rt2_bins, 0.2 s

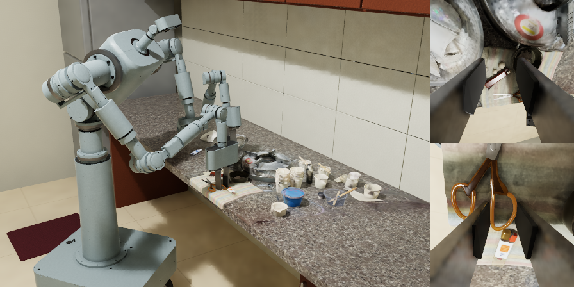R 424 -12 18, 1 -1 -100, 47 88 0, 31. L 404 164 127, 18 -14 -97, 79 -57 23, 37. Camera 1001 -1677 845, -32 88 -34, 94 34 0

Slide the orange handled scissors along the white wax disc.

0 129 127 128 127 126 129 196 128 128 128 128 128 128 151
